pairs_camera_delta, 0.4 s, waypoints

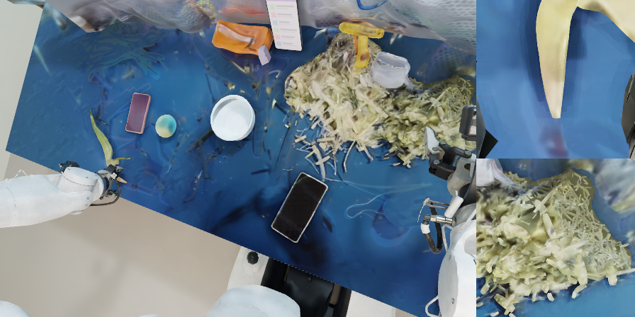R 351 -42 438, 33 -76 55, 91 10 -41, 120. L -403 67 975, -2 -5 100, 40 -92 -4, 67. Camera 775, -40 -10 -91

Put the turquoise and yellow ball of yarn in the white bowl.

L: position x=+24 y=-44 z=-68 rotation rx=+0.2 ry=+0.6 rz=+1.2 grip=+43
